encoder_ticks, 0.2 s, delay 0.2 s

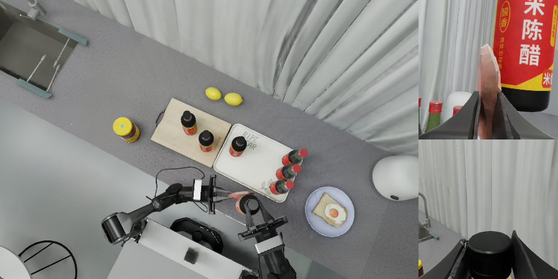R joints 13 80 -128 44 53 -24, 279 -97 537, 69 72 7, 72 -69 0, 30. L joints -34 84 -57 38 -56 -42, 292 -39 308, 38 -86 34, -92 -39 4, 10. Camera 228 19 1418, 19 9 -98, 43 -90 0
2192,2964,597,2546,2650,1771,30,1665,3003,1398,2477,1415,1575,10

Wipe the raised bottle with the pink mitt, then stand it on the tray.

2195,2940,673,2627,2629,1724,0,1632,3025,1317,2379,1401,1680,0
